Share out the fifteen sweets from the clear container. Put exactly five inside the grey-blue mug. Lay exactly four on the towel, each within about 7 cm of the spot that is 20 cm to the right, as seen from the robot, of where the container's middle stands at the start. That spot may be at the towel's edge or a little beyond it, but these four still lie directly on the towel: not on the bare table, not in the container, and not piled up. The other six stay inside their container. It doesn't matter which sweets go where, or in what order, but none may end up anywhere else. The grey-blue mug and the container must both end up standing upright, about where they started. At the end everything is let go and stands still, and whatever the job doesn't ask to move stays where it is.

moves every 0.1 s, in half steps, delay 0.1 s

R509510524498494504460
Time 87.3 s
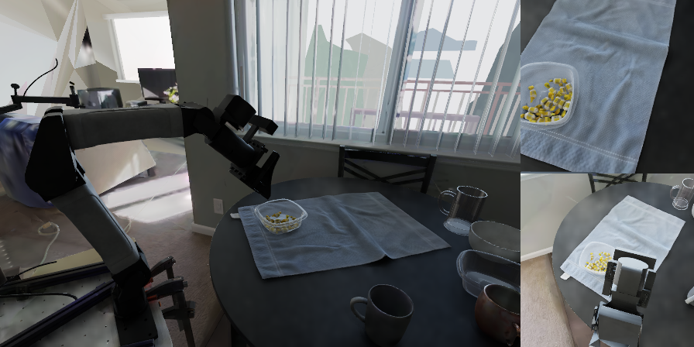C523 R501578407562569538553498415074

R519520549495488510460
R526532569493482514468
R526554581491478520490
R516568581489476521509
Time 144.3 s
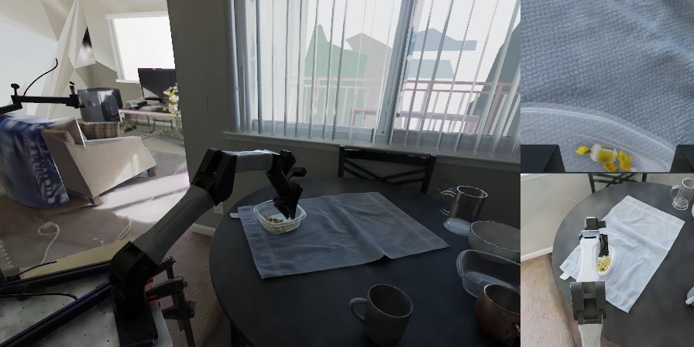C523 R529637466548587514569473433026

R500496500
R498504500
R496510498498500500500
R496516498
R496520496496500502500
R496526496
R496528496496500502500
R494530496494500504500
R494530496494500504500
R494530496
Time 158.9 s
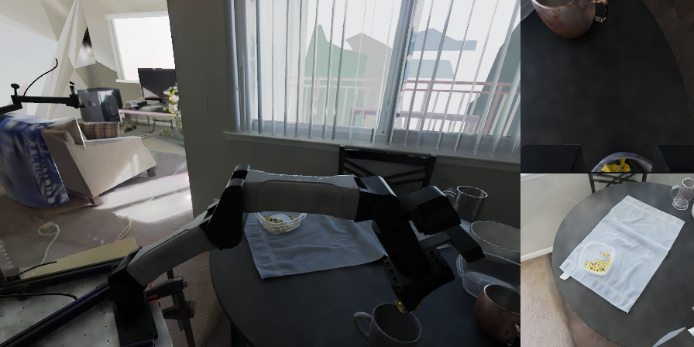C523 R573611346555584495490500400012

R490566493501502516500
R490564501501500514500
R494554502501500512500
R496536502500500506500
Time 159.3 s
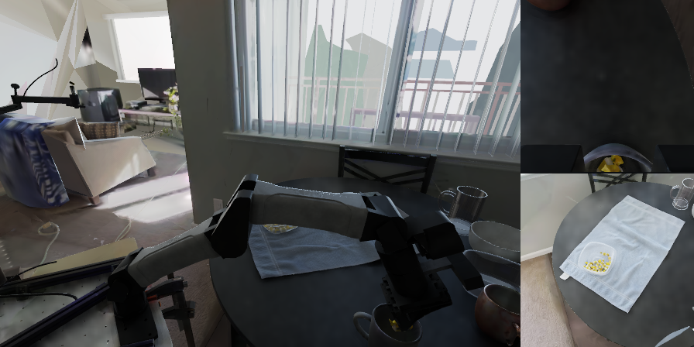C523 R571621344547588495489500401012

R498530502500500506500
R500526502
R502522502
R502520502
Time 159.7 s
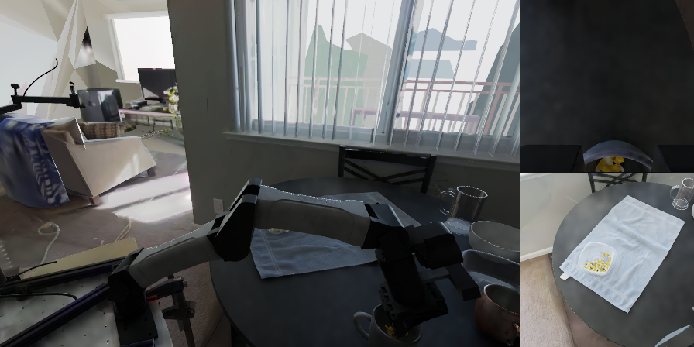C523 R570625344544590495489500401012

R502518502500500502500
R502522502
R504520500500500502500
R506518500
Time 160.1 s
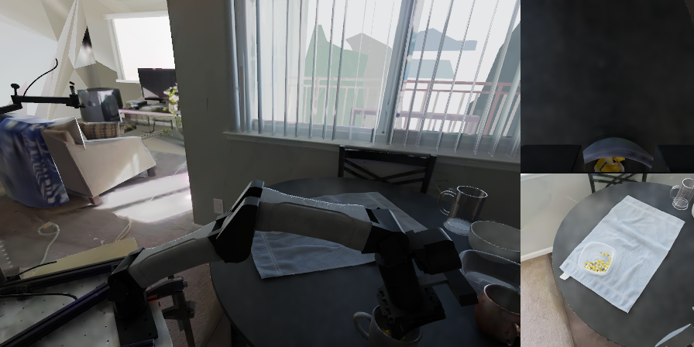C523 R569628345542591496489500401012

R506516502
R506506502
R508498500
R508498500
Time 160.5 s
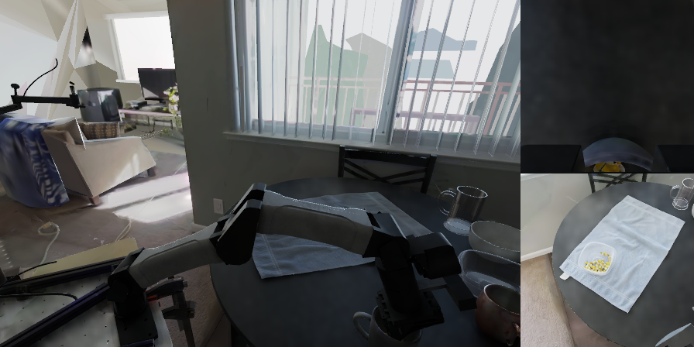C523 R569630345540591496489500401012

R508498500
R508498500
R506498500
R504498500
R504498498
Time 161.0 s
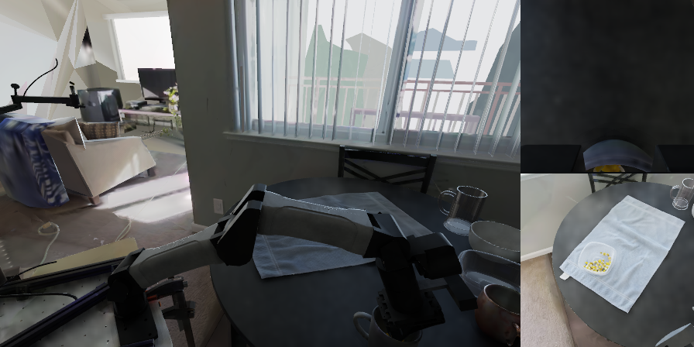C523 R569630345541591496489500401012

hold
R504498498
R504498500
R504498500
hold
R504498498
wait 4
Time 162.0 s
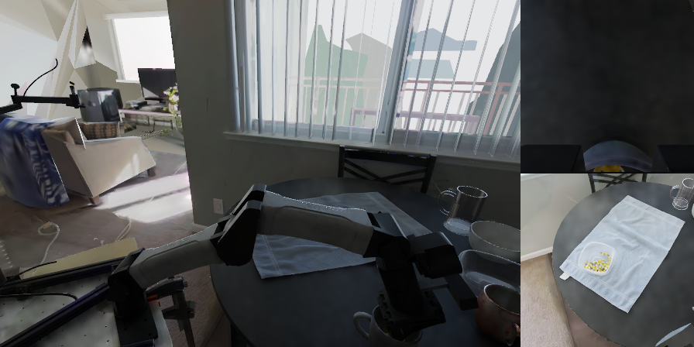C523 R570630344541591496489500401012

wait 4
R502498500500500498514
R502498500500500498508
hold
R494502502
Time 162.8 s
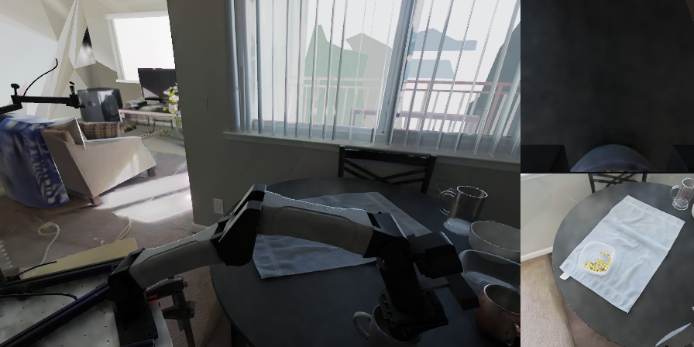C523 R571630344542590495489500401021

R494502502
R492502502
R494498502
R498468502500500496500
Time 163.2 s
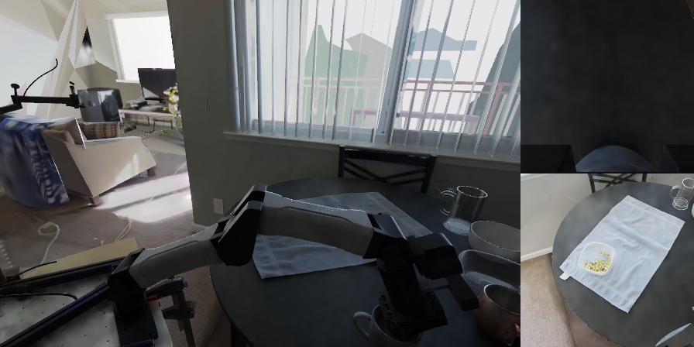C523 R571630344543590495489500401018

R500434502498500492500
R502404500499500484500
R504374500497500478500
R503356516497500474500
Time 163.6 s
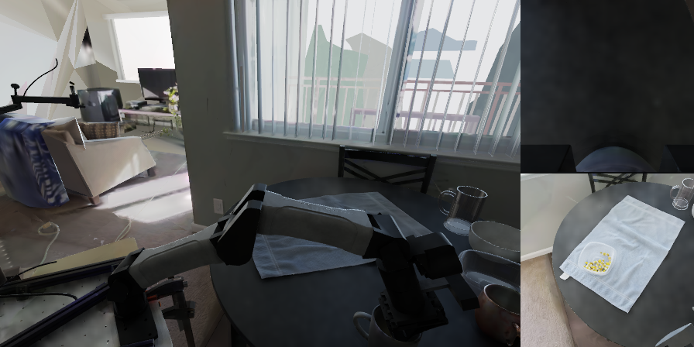C523 R571629344543590495489500401018

R506350532497500472500
R499394552499500478515
R496442572501500486515
R495472562500500492507
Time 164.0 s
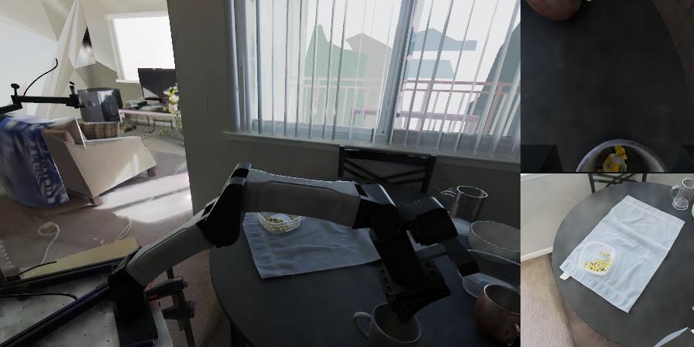C523 R570614348551586494488500401031

R500498540500500496500
R505502514500502498500
R510494501
R512498495498502496500
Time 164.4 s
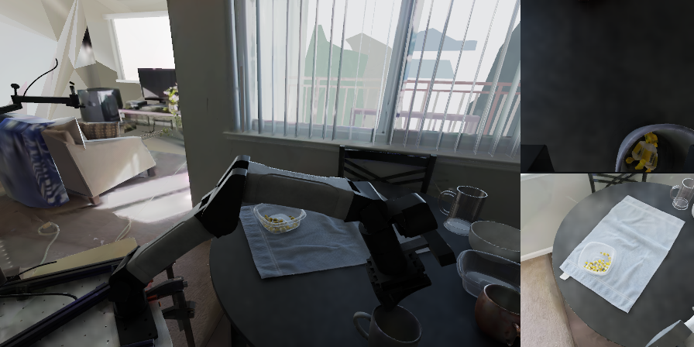C523 R568618356548588496490501400033

R510506497
R508514496498502500500
R506514496
R504516496
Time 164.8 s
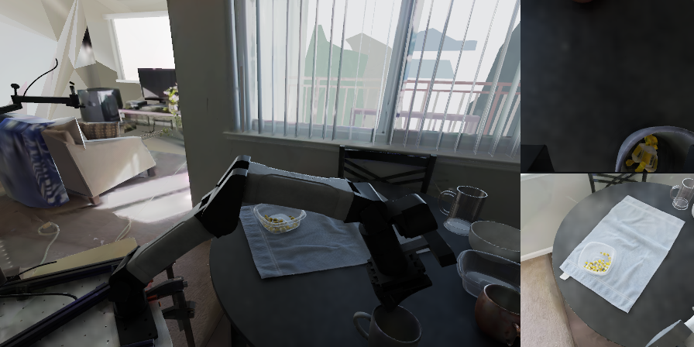C523 R568618356549587496490501401033

R504522496500502504500
R504528496
R502532498
R502528498500500504500
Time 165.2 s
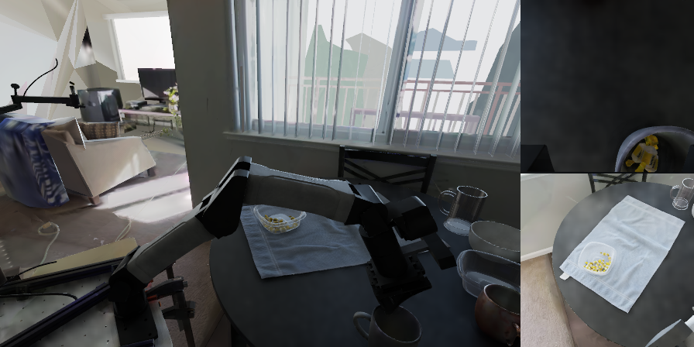C523 R568620356548588496489501401033

R504520498
R504516496
R504516498
R506514498
R506514496
